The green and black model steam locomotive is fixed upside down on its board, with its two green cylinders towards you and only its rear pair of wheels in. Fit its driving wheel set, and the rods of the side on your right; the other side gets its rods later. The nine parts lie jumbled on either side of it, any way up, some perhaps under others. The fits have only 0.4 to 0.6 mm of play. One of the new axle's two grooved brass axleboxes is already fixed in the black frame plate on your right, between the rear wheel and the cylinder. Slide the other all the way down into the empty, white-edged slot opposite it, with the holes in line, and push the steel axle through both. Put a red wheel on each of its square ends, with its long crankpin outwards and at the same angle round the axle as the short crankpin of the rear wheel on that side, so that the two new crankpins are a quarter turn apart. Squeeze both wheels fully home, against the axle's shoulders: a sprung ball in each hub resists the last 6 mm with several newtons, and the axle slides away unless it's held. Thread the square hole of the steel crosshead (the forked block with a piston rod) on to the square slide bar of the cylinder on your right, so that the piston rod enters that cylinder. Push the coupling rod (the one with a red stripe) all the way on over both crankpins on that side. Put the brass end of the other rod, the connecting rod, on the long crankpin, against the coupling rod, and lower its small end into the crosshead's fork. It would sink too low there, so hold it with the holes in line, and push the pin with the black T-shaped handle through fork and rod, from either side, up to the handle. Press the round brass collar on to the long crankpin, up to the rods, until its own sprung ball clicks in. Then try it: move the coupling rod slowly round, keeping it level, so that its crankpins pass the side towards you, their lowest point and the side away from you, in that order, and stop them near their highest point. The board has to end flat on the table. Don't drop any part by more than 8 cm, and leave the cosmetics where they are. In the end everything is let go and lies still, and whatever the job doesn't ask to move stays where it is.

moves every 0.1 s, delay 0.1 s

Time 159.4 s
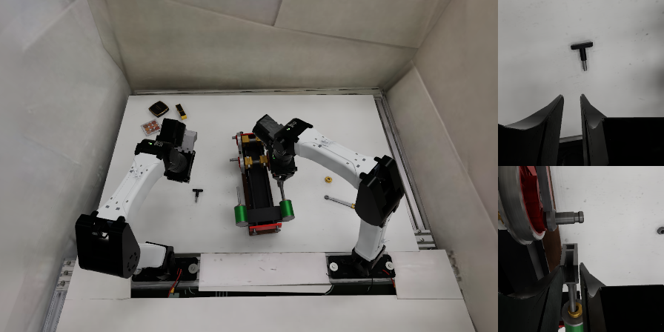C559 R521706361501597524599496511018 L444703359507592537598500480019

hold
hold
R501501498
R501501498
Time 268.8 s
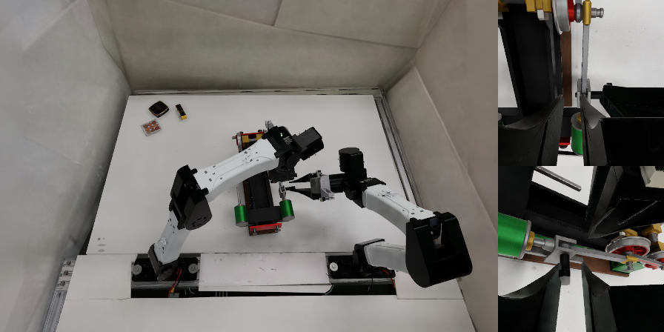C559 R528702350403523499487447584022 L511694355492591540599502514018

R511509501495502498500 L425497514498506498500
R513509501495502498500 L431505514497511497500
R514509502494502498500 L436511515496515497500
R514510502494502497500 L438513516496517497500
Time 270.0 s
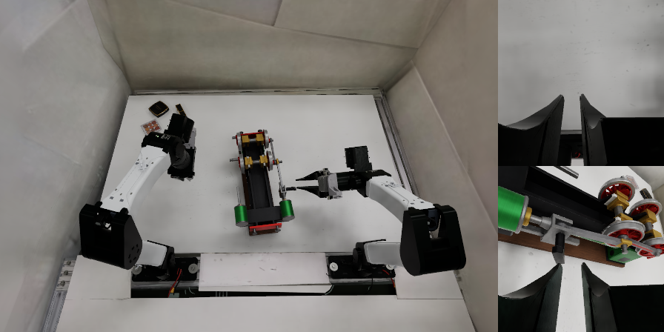C559 R534703353403523500487445583022 L443702359498594535600504493018

R512511498489502497521 L507502508504513496500
R511512497488502497521 L509503506503509496500
R512512497486503496515 L508502504502507496500
R512512498484504494500 L507502504502505496500
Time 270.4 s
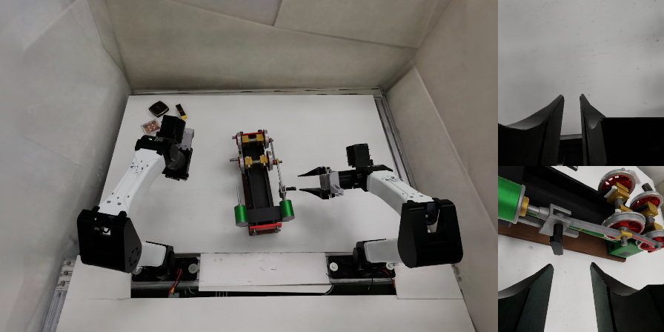C559 R537704354403525500487447584042 L441703360502593537599504485018

R512513500480505492500 L507502503501504496500
R512515501477506489500 L505502501501503497500
R515521504469510483500 L503501501
R519526506462514478500
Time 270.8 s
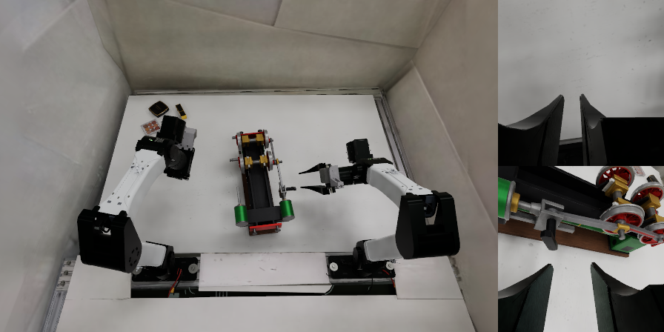C559 R538704357404528500487454588043 L443703361506592538598501480018

R524528508453519472500
R529530507447523468500
R533530503445527464500
R535530497444530462500
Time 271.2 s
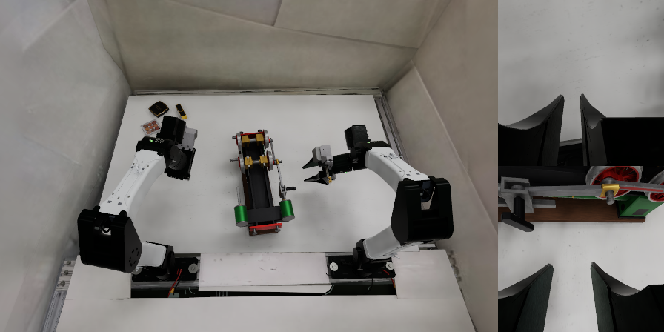C559 R542707365412547503495484599043 L444704361507592538598501480018

R538530493445533460500
R540529491446535459500
R543529490449538457500
R544528489451539456500
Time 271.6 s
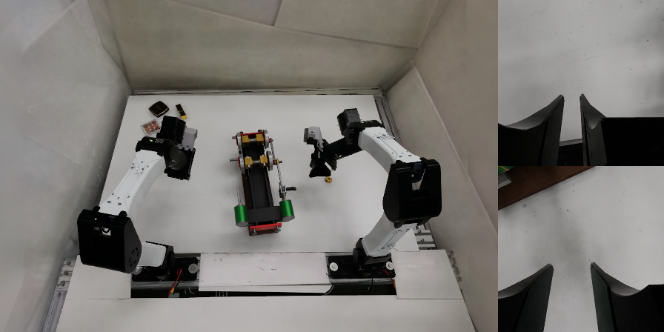C559 R548711372430572501523521595043 L444703361507592538598501480018

R545527488455540454500
R546526488458540453500
R546525489463541451500
R547522490467542449500
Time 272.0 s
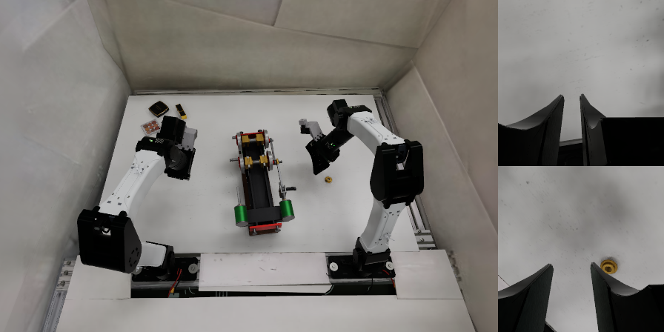C559 R555718377458591493562534570043 L444703361507592538598501480018

R545518490473539450500
R543514490478536452500
R535508485483525463500
R528502482487516473500
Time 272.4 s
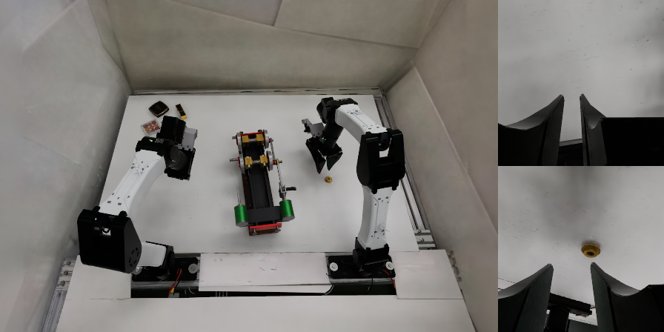C559 R563726381492598484593513535043 L444703361507592538598501480018

R523497479489508481500
R519495480490504486500
R517496482490502488500
R516496482490501490500
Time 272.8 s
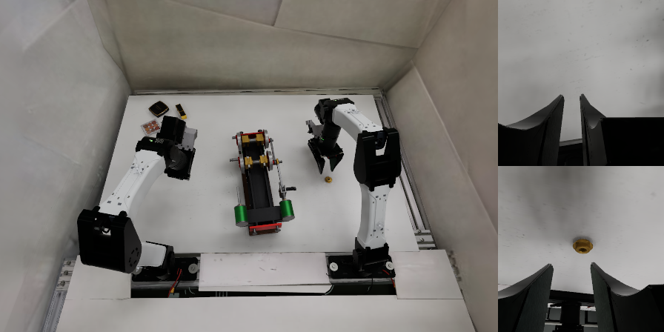C559 R565726380498598483596507528043 L444703361507592538598501480018

R515497484491501491500
R512498485492500493500
R509498488494500495500
R505498492496500497500
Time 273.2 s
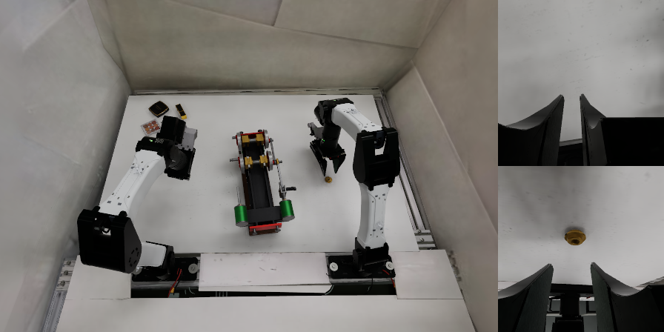C559 R568726378505597477596502527043 L444703361507592538598501480018

R502499496
hold
hold
hold
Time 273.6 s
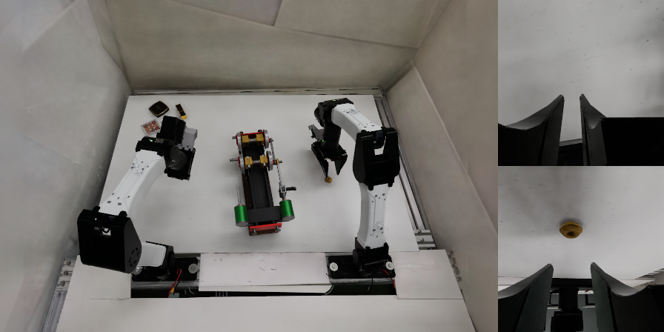C559 R569725376507596474596500527043 L444703361507592538598501480018

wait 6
R500513503
R501526504
R501531504
R502532501
R502526499
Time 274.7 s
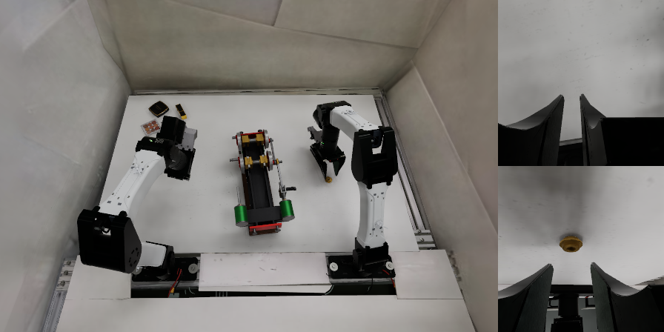C559 R569731377507596474596500527043 L444704361507592538598501480018

R501520500
R501513499
R501509499
R502507497
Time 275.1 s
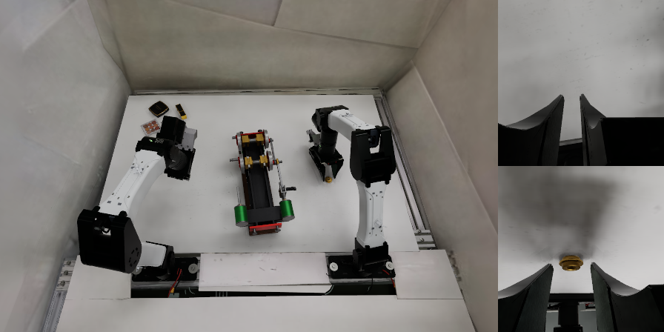C559 R569735378507597476596500527043 L444704361507592538598501480018

R502506496
R502505496
R502505495
R502504495
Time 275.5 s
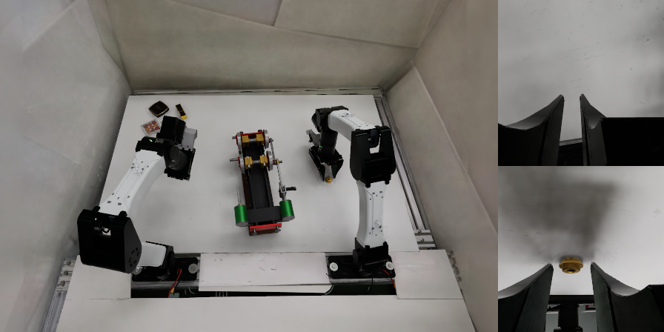C559 R569735378507597476596500527043 L444704361507592538598501480018

R501503497
hold
hold
hold
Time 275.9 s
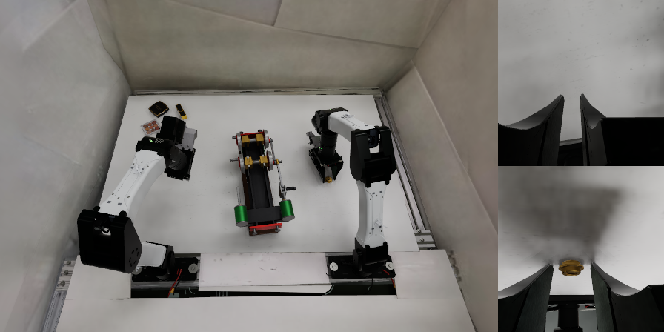C559 R569736377507597475596500527043 L444704361507592538598501480018

R501500500500500501470
R501499500500500501470
R501499500500500501478
R501499500500500501487
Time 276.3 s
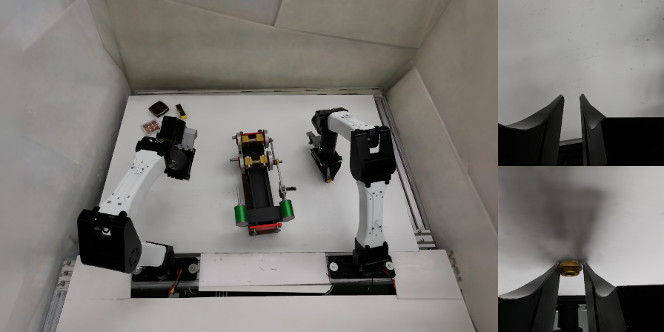C559 R569736377507597475596500527026 L444704361507592538598501480018

R501499500500500500487
R501499500500500500487
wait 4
R501490500
R501480499
R498471501502498503490
R494463503504496506490
R483466513513489517490
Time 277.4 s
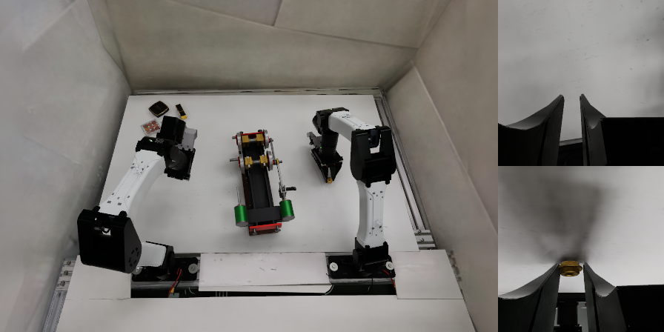C559 R569735376506596473596502528026 L444703361507592538598501480018

R473470520521482527490
R464475526529475534490
R459480530533470538490
R456480535538467537490
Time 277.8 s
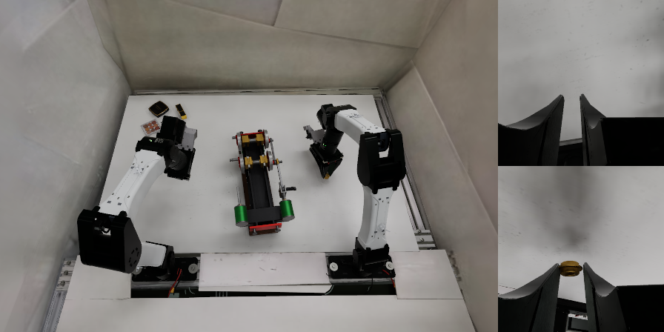C559 R563729378484598488587519546026 L444703361507592538598501480018

R454476539542465537490
R454468538546464535490
R454459538549463533490
R455452534553463531490
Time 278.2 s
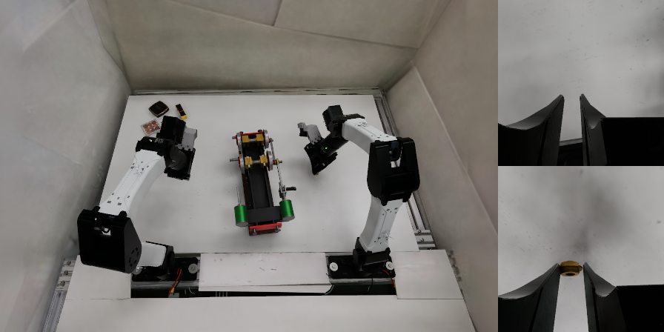C559 R553727382454589508561525575026 L444703361507592538598501480018

R457447529555463529490
R459445523556463527490
R460442520557463525490
R461443515559463524490
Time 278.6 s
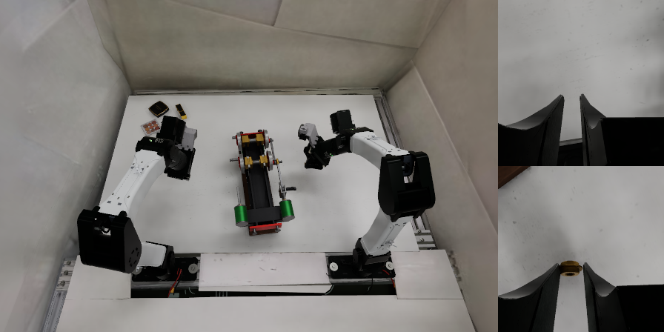C559 R545719385430568523530499595026 L444703361507592538598501480018

R463444509560463523490
R465449500561464521490
R468452495562465521490
R471456484562467519490
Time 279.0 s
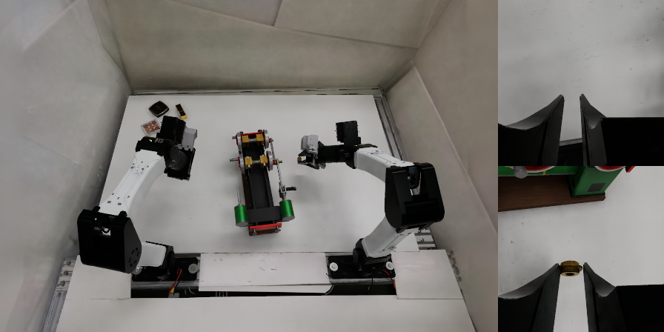C559 R537714383412543523505460591026 L444703361507592538598501480018

R475458477562468518490
R476459476554474515490
R475458480546478513490
R473460489535485510490
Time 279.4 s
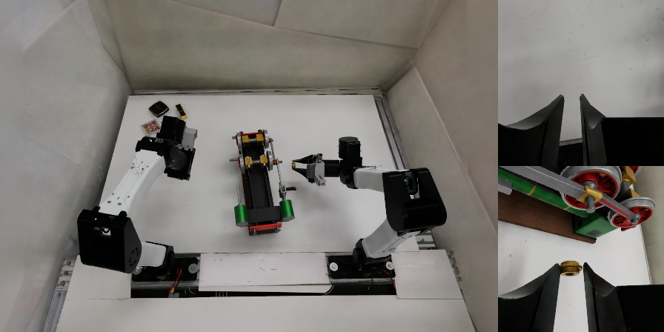C559 R533712375404522516494427568026 L444703361507592538598501480018

R471464493525489508490
R475471495517492506490
R483478497510494504490
R491484498506497503490
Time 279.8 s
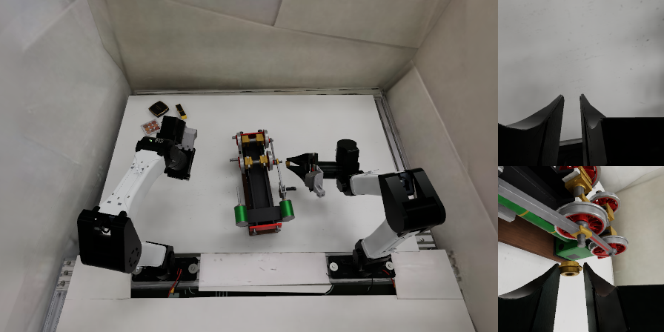C559 R528706374402516512493416553026 L444703361507592538598501480018

R493488498504497502490
R493488498503497502490
R493489498503497502490
R494489498503497502490
